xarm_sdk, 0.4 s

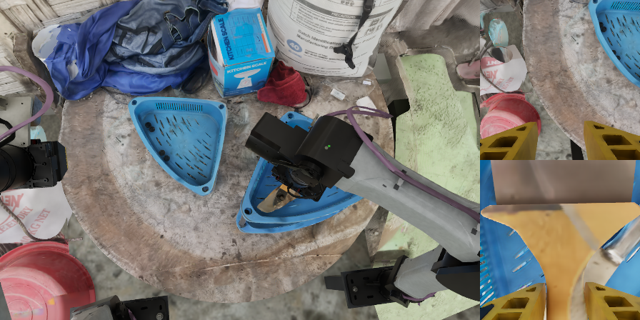R 237 -85 191, 18 -13 -97, -62 -78 -1, 28. L 276 350 301, 43 0 -90, -3 -100 -1, 33. Camera 65 92 832, 32 -10 -94, -12 -99 7
right.set_servo_cartesian([237.1, -84.8, 190.6, -179.4, -13.0, -38.6])
right.set_gripper_position(253)
left.set_servo_cartesian([276.5, 350.4, 301.4, -179.5, -25.4, -1.7])
left.set_gripper_position(298)

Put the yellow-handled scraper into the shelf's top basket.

right.set_servo_cartesian([235.3, -85.3, 168.5, -180.4, -11.7, -38.4])
right.set_gripper_position(0)
left.set_servo_cartesian([276.2, 350.3, 301.3, -179.5, -25.4, -1.7])
left.set_gripper_position(301)
